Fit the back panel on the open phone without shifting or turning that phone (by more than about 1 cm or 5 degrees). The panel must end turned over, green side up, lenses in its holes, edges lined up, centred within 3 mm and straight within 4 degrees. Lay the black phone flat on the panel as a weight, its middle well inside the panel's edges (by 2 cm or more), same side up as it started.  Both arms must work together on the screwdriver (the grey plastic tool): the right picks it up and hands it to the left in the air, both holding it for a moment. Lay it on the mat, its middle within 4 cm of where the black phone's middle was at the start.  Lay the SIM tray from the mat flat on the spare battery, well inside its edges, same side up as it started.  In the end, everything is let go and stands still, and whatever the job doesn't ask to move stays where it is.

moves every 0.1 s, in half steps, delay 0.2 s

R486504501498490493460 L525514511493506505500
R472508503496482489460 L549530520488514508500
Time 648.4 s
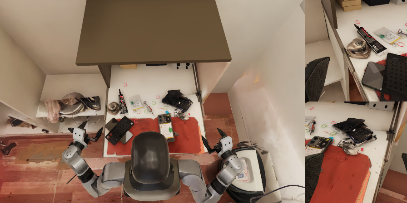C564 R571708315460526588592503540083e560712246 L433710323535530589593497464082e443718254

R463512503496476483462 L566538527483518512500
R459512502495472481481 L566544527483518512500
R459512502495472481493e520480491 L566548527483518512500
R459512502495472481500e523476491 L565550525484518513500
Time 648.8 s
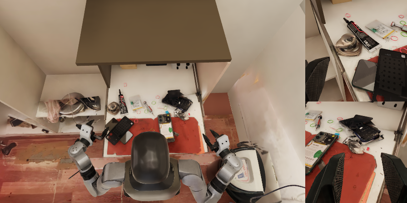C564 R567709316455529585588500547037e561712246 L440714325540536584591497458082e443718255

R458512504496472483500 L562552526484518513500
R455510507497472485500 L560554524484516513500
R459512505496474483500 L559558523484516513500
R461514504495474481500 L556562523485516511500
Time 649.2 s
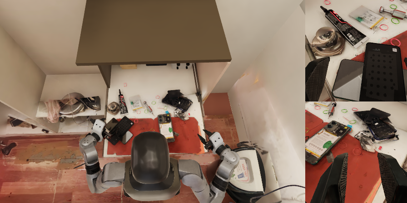C564 R560712316444538574578492562030e565709245 L453724330547548574585498447082e443718258

R461514504495472481500e528478507 L555562522485516511500
R461514504495472481500e528476510 L553562524485514511500
R453518503495468481500 L535540514491510508500
R446520505494466479500 L515518507496504505500
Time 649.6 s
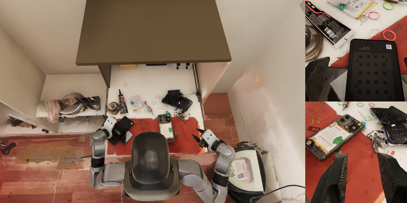C564 R554714317439546564567488573030e568707247 L461733334550557565580497440082e443719262

R444524505494462476500 L502502504
R445526504492462475500 L501496506
R445530504492462475500 L501496506
R446530502492464475500 L501494506
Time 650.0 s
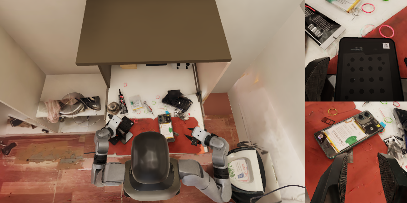C564 R544718318433558547546483587030e574703253 L466739335552562560578496437082e444720265

R446532502492464475500 L501494506
R446534502491464474500e522470576 L500496503
R446536502491464474500e515470585
R449538499488464474500
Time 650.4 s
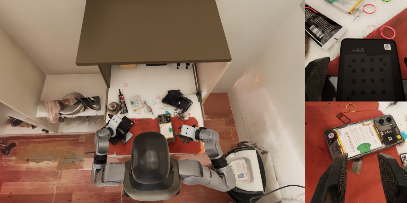C564 R534723319434569528521481596030e579700265 L466738335551561560578497437082e444720265

R449540499486466476500
R455542501489466473500
R457546498487466471500
R457546498487464471500
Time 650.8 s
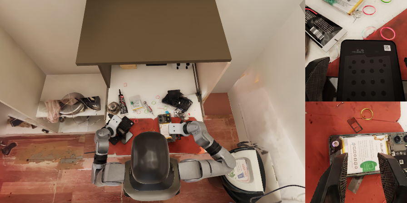C564 R525727320439578512498483599030e580696280 L466738336551561560578498437082e444720265

R460542501491468474500
R467538501491472477500
R475530505494478479500
R486516507499486486500
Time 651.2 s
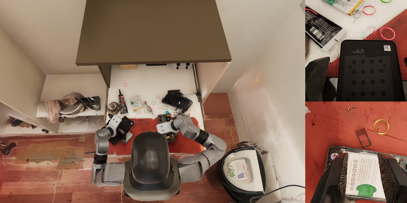C564 R516733320450587494473491596030e573697295 L466738336551561561578498437082e444720265

R489510509501490490500
R487506510502490494500
R481504513502488494500
R486502514502490494500e484482526
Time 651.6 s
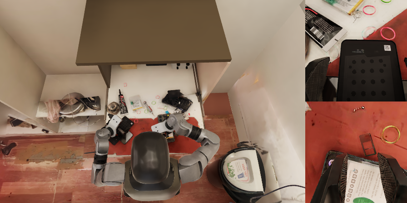C564 R513738319460590485463499593030e567698302 L466738336551561561578498437082e444720265

R487500513504490495500e485478524
R488500508501492496500
R486502507501492496500
R484500510503492497500
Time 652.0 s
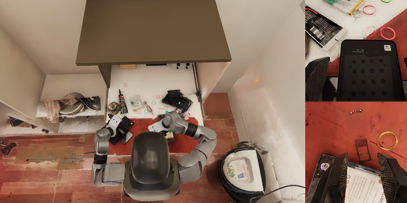C564 R510740320466592482456501590030e564696306 L466738336551561561578498437082e444720265

R488496511504494498500
R493492512
R495490512
R494488513506500502500
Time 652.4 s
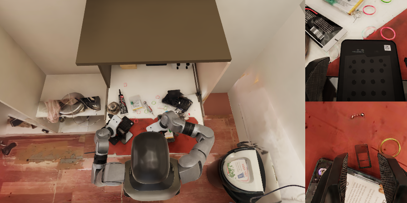C564 R509742319468593479453504588030e561696307 L466738336551561561578498437082e444720265

R494488513506500502500
R494488513506500502500
R495490512
R496494507
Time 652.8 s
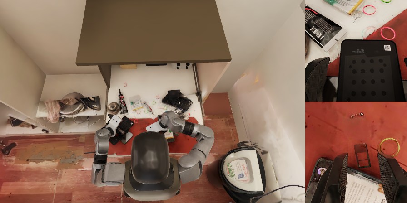C564 R509741320469593480453503588030e561696308 L466738336551561561578498437082e444720265

R497496503
hold
hold
hold
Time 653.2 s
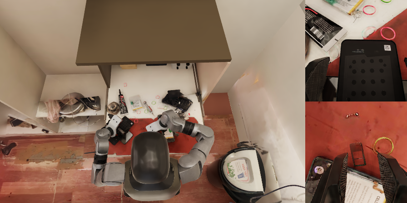C564 R508741321468593481453502588030e561696308 L466738336551561561578498437082e444720265

hold
R499518494 L508510506497500503500
R498536490499498502500 L517522511495500506500
R501544490 L515530510496500505500
R504540495 L507532504
R504524498 L503520500
R503516497 L500510500
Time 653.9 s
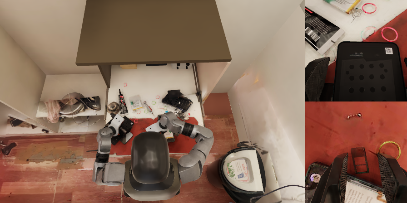C564 R508745320467592481452501588030e561697307 L468741337549563560578499437082e445720267

R503516497500502497470 L500504500497502500480
R503518497500502497470 L501504498497502500480
R504518498500504497484 L503504500497502500489
R504516498500504497485 L503502500500500500489
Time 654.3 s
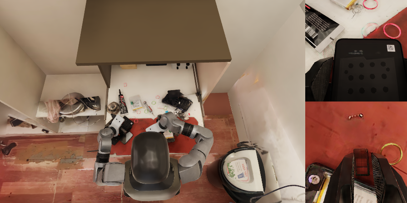C564 R507745319467592480450501586016e561698307 L468743337549563560578499437074e445721266

R501490498500504497485 L501488498500500500489
R498464496 L500474500
R489444504499510502490 L500454500
R480436515498518506490 L502440501
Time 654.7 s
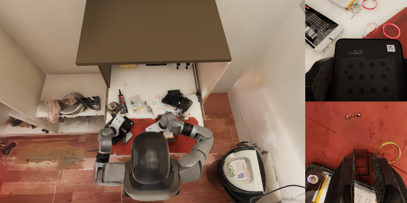C564 R507745320468593481451501587016e560697307 L468742337549564559578499437074e445720267

R472456534498532512490 L501458498
R467472546497540516490 L503480497
R465486557497546516490e477506509 L501494498
R467492564497548516490 L500496500
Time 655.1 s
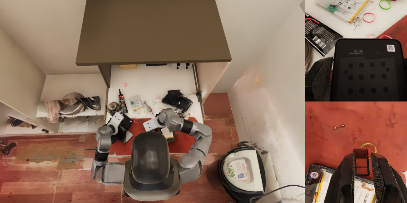C564 R503735324462591486462498592016e558695310 L468735337548564560578500437074e443719270

R467494564498548514490 L502496501
R469496565500550516490 L502496501
R469498565500548516490
R470500567500548516490
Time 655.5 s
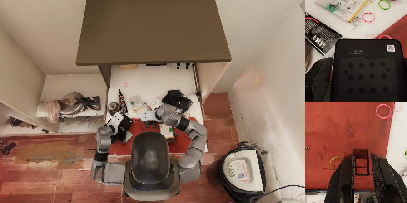C564 R496733335451587498489495599016e553697311 L467735337549564560578499437074e443719270

R470504567498548514490
R473508566498550514490
R475510568501550514490
R476512569503548513490
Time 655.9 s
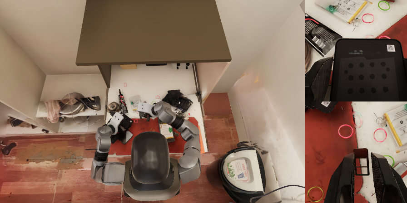C564 R490733344444582511513496599016e546700312 L468734337549564560578499437074e443719270

R479514563501544511490
R484512557501538508490
R485508550504532508490
R490504531505518504490
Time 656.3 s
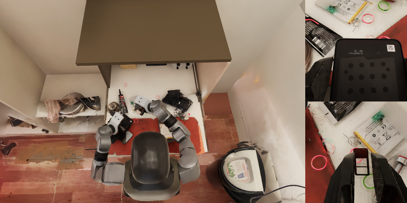C564 R483735356442577529544499590016e536702311 L468734337549563560578499437074e443719270

R491504524503514503490
R489500522504512501490
R488502521503512503490
R489502517503508503490
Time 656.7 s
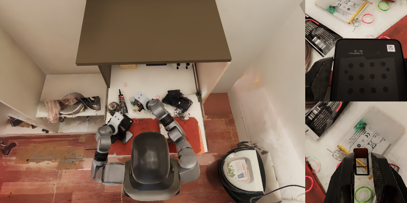C564 R482736362444575537556501583016e531702310 L468734337549563560578499437074e443719270

R492502516504508501490
R490500512504506501490
R490498512504506501490
R487498513504506501490
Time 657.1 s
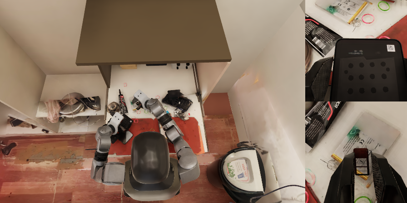C564 R481737364445574540561502579016e529701310 L468734337549563560578499437074e443719270

R490498512506504499490
R494498508
R493494502
R494494501
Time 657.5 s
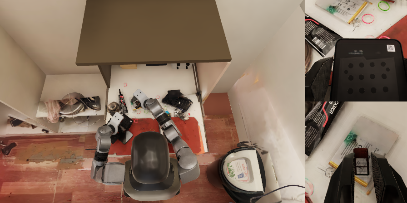C564 R480738366447573543565503576016e526701310 L468734337549563560578499437074e443719270

R494494501
R493494499
R494496501
R497496500
